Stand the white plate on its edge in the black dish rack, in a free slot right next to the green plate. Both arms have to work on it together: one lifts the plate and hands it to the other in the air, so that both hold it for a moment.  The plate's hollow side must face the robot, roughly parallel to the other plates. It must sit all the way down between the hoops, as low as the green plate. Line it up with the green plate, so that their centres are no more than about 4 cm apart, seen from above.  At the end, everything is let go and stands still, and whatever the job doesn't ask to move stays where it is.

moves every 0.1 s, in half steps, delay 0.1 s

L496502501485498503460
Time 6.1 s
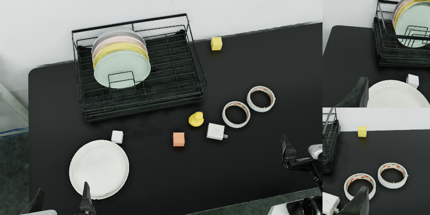C565 R589675311490539591599499511100 L444674281494535593599487511100

L491502502470498506460
L488502508459498508460
L489498512456500505460
L488502516456500505472
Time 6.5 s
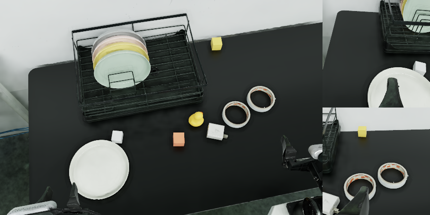C565 R589675311490539591599499511100 L443675281492553585599493514034

L486506517454502502490
L485510521454504502500
L484514525453506498500
L487518532455508492500
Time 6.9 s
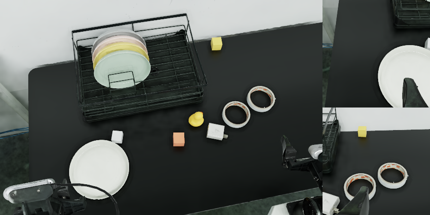C565 R589675311490539591599499511100 L439677284491573567599499514024

L488522534457508491500
L486530536458508487500
L486534538458508485500
L483542539459510481500
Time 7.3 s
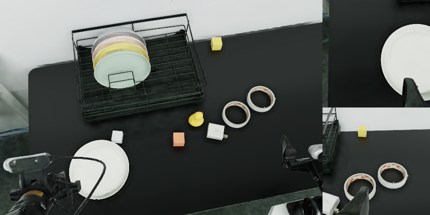C565 R589675311490539591599499511100 L436682289498588547599497511024

L481548541460510479500
L481558539462510476500
L482564537463510472500
L483568533467510470500
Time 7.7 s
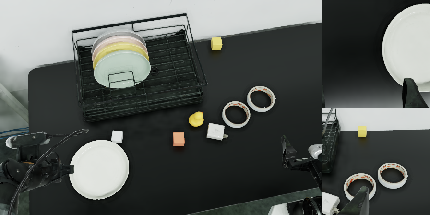C565 R589675311490539591599499511100 L433691295509596527599488508024

L486564528473510472500
L491554521479508475500
L495544515484506478500
L497536512488504481500
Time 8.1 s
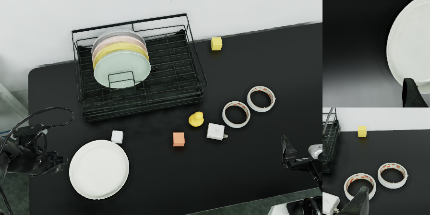C565 R589675311490539591599499511100 L429702299524597510597475507024

L500530508492504482500
L503524507493502484500
L503518507495502487500
L503514507494502489500
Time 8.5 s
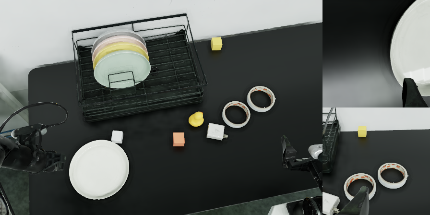C565 R589675311490539591599499511100 L428707300531595506595469507024

L503514505494502489500
L503514505494502489500
L503514505496502489500
L505508503498502491500
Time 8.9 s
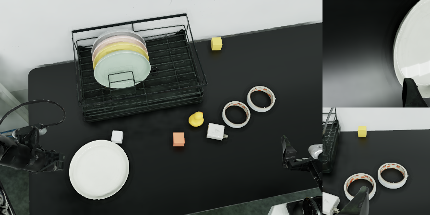C565 R589675311490539591599499511100 L428710300534594503594466507024

L507502504497500493500
L507498504
L507498504
L508498502
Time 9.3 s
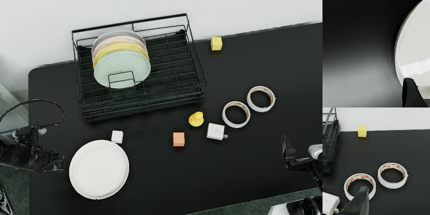C565 R589675311490539591599499511100 L427711301535594503594465506024

L508498502
L506498501
L504500501
hold
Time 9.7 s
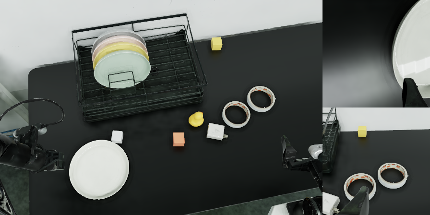C565 R589675311490539591599499511100 L428710301536593502593463507024

hold
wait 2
L502530502
L503558505
L499552506
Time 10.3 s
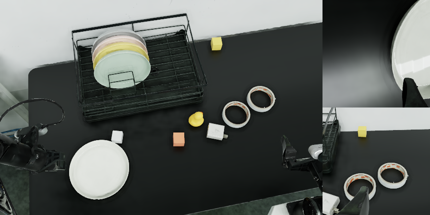C565 R589675311490539591599499511100 L429713301538592501592462508024

L499552504
L502552500
L505554497
L505542497
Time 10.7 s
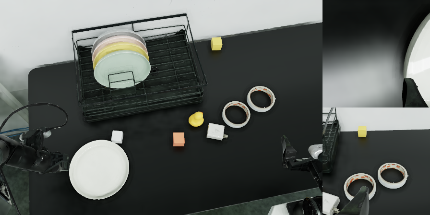C565 R589675311490539591599499511100 L429722302538592502592462509024

L507534497
L509528498
L509526498
L509524496
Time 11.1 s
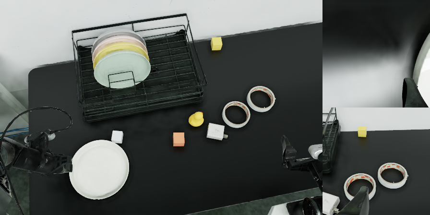C565 R589675311490539591599499511100 L430727302538593502592462509024

L509524496
L509522496
L509522496
L508518493
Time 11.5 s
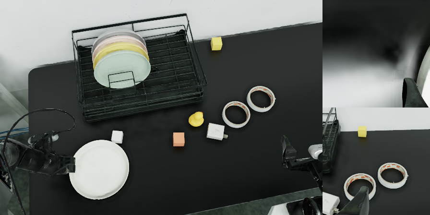C565 R589675311490539591599499511100 L431729302538593503592462509024

L504512493
L501508494
L501506494
L501506494
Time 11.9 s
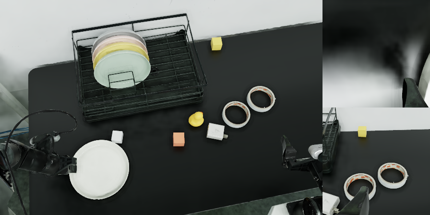C565 R589675311490539591599499511100 L431731302538593503592462509024

L501506494
L501504494
L501502496
hold
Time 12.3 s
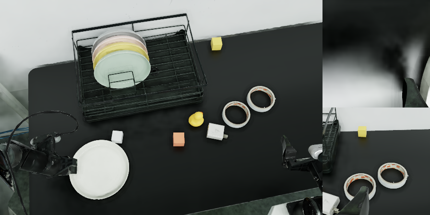C565 R589675311490539591599499511100 L431731302537593502593463508024

hold
hold
L500500500502500500476
L500500500502500500476
L500500500500500500491
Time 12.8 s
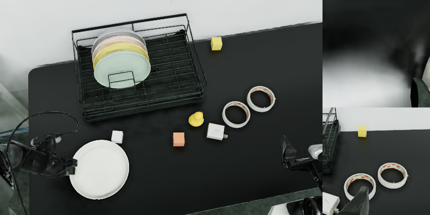C565 R589675311490539591599499511100 L431731302537593502593463507004

hold
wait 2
R485474503492492498500 L500488500
R472448508486484497500 L498476498
R465434511485478495500 L498470498
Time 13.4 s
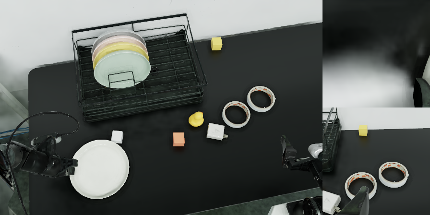C565 R587672311487543589599499514100 L431731302536593503593463508004

R451424520481474492500 L514434501508500500497
R442420531475470491500 L532400503515500499497
R430420542474466488500 L556382514522500501497
R420424550474464488500 L572382528527498500497
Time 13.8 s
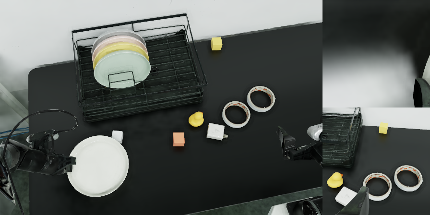C565 R578658316475554580595498531100 L434719303533594510594466505004

R420444550478468489500 L575402533525498499497
R422460547480472489500 L570418534523496499497
R430470542482476490500 L565428532523494499497
R430478540484478488500 L562434536524494501497
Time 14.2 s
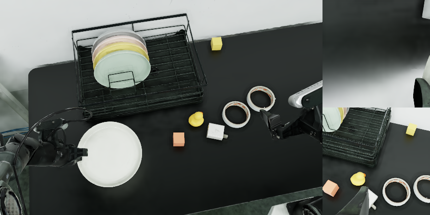C565 R564650323465565567588498548100 L445705308532592521594467501004

R428484540486478489500 L559434541526492502497
R426488539486478491500 L556436543526492502497
R426494539486478489500 L555436547526492502497
R423500536486478489500 L557436547528492504497
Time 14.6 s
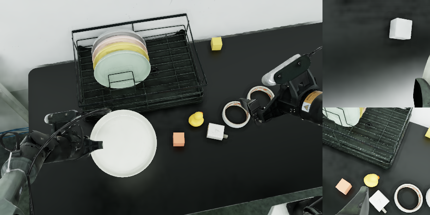C565 R553647330461572557582498558100 L455696313530589533595469498004

R419504532488478491500 L557434547528492504497
R418510527488478491500 L557432549530492502497
R419512525488478491500 L556430553532494505497
R424516522490480492500 L552430554532494505497
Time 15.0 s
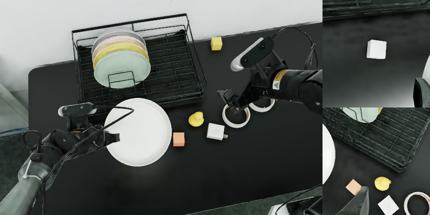C565 R539649336459579546574499568100 L466690319527586544596471497004

R446512515491486494500 L535440546526494502497
R455512511493488494500 L528442541524494501497
R459512508495490495500 L526444538522494501497
R462512506495490495500 L525444536522494501497
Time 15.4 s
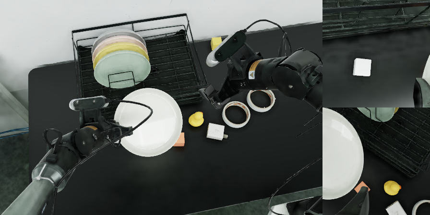C565 R531651338458582540569500572100 L471686322525583550596473496004

R466512505495492497500 L521446535522496501497
R472510506497492497500 L518448532520496500497
R476508505498494498500 L516450532519496498497
R479506504498494498500 L516452532519498498497
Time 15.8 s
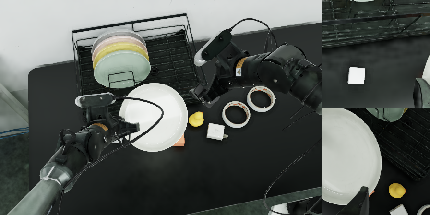C565 R526653339458583536566500575100 L475683325522581554597476496004

R479506504498494498500 L514452532519498498497
R481506504497494497500 L516452530519498498497
R483506504497494497500 L514454530519498498497
R487504501 L511456527517498498497
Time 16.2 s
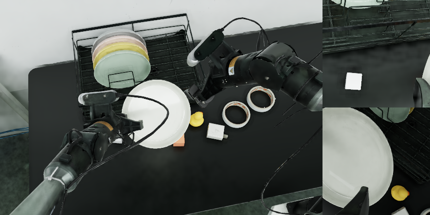C565 R523654339458584534564500577100 L476681326521580556597477495004

R492502500 L507460524515498497497
R496502501 L505462524515498497497
L505462524515498497497
L506462522515500497497
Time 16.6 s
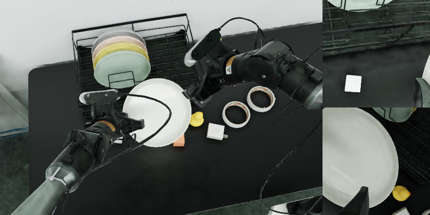C565 R522654339458585534564501577100 L476681326520579557597478496004

L506462522513500495497
L504468517511500496497
L503478513509500498497
L499490506
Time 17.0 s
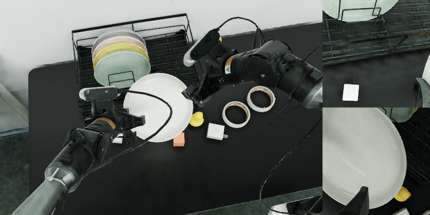C565 R522654339458585533563501578100 L477677329522576561597477494004

hold
hold
hold
hold
